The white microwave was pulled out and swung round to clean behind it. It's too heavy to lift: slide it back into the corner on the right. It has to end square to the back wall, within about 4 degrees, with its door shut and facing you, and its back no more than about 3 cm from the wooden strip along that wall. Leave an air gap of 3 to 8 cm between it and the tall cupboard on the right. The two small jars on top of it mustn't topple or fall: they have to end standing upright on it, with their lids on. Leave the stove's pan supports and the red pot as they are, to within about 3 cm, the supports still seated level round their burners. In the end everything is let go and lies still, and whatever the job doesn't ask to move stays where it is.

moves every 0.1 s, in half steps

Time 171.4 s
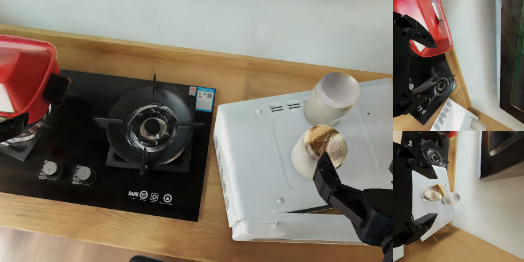C569 R564629291505560580600501493103e603626184 L405660330550557565580498441103e416654224

L504502504e500500500
L520506514502504504500e496500498
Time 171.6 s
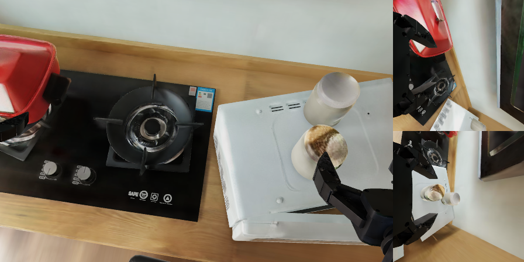C569 R564629291505560580600501493103e603626184 L406660331549557566580499441103e416654224

L545512528505510506500e494498499
L570518537507516509500e490498497
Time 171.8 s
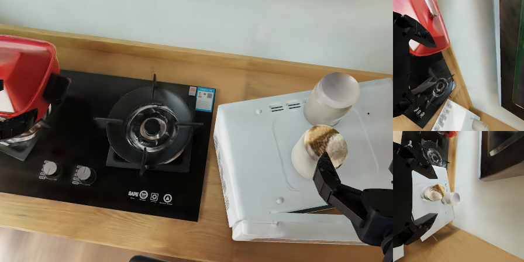C569 R564629291505560580600501493103e603626184 L411661335550557565578503438103e415654224

L593526543509520509500e485496495
L617532541509522507500e483496494
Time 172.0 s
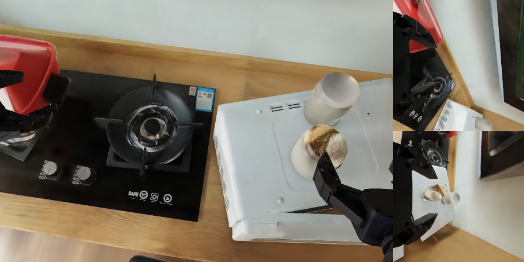C569 R564629291505560580600501493103e603626184 L421663340553555565574508433103e414654223

L636540533511524505500e483496492
L655544521510526503500e483494488
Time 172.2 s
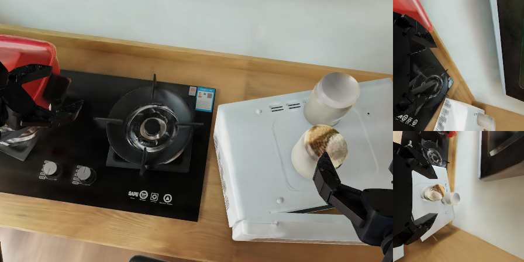C569 R564629291505560580600501493103e603626184 L431665343556553564570512429103e413654223

L667552501508524499500e482494486
L675554482508522495500e482494484
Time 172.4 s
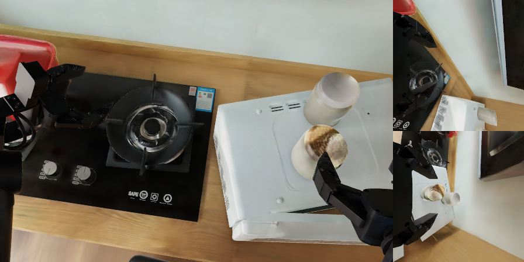C569 R564629291505560580600501493103e603626184 L452670344562549561563515424103e411653221

L677560460503520492500e482494482
L669564439499518490500e482492482
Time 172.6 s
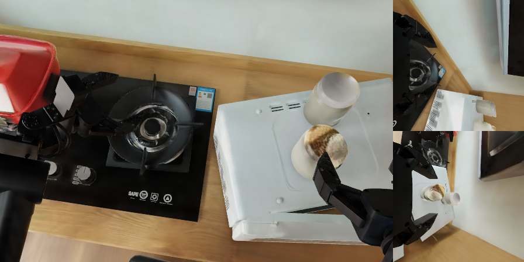C569 R564629291505560580600501493103e603626184 L466674342566547559560515421103e410653220

L655562424497514488500e482492480
L636560414493510487500e482492480
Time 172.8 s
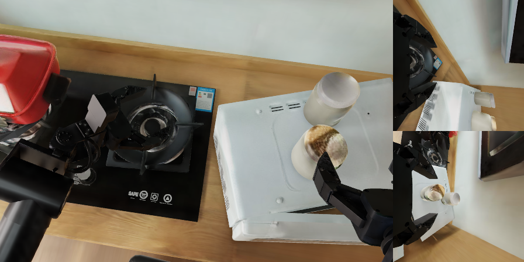C569 R564629291505560580600501493103e603626184 L482679336570543556557512419103e408652219

L616558410491508489500e482492482
L594552412491506491500e484492483
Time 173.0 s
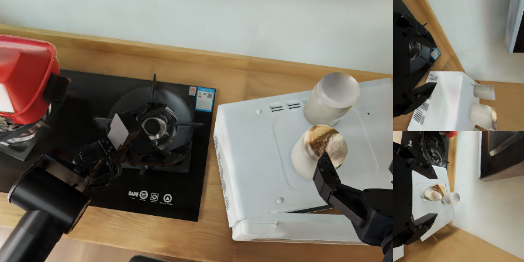C569 R564629291505560580600501493103e603626184 L494684328574541554556508418103e407651217

L573544422489504491500e486494485
L548536439489502495500e491494489
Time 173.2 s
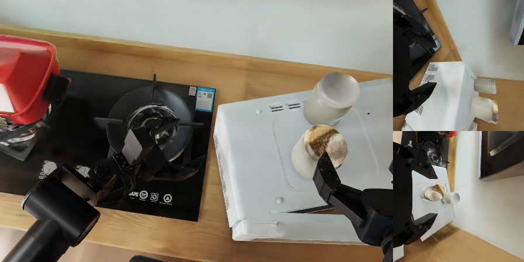C569 R564629291505560580600501493103e603626184 L503688319576540551555502417103e405651215

L526524461494500499500e493496493
L510512481e496498496
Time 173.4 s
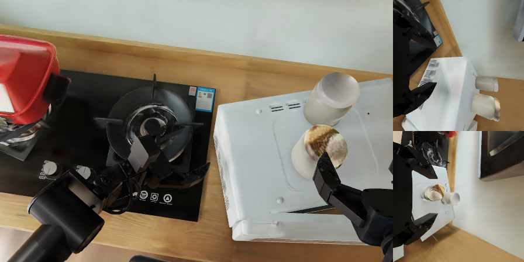C569 R564629291505560580600501493103e603626184 L505690316576541551556500417103e405650215

L501504494
hold
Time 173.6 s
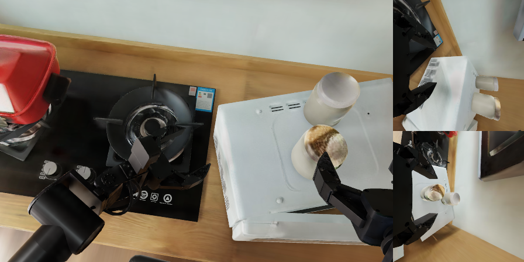C569 R564629291505560580600501493103e603626184 L505690316576541551555500417103e405650215

hold
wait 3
L506502503500500500460
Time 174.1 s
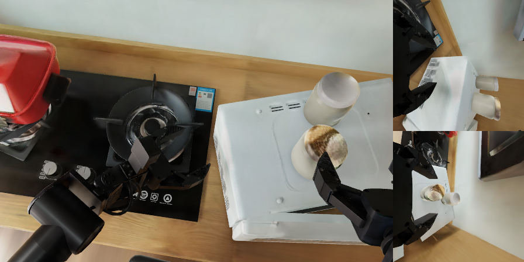C569 R564629291505560580600501493103e603626184 L505690316576541551555500417102e405650215

L513502509500500500460
L513500511500500498460
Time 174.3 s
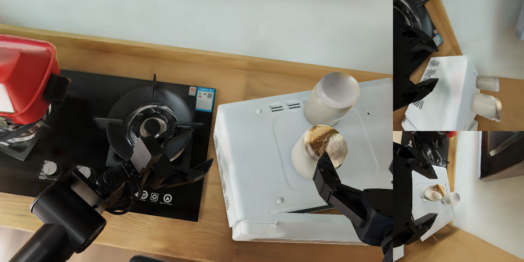C569 R564629291505560580600501493103e603626184 L506691316576541550555500417076e406651216

L514496515500500498460
L516498515500500500460
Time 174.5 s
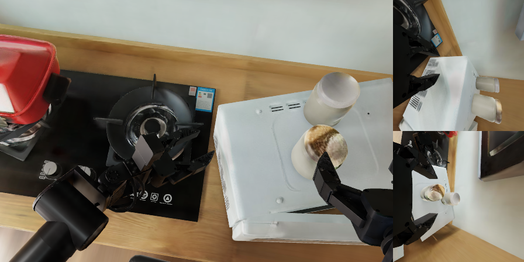C569 R564629291505560580600501493103e603626184 L507691318576541550555500417052e407651217

L515496513502502500460
L513496513502502500460
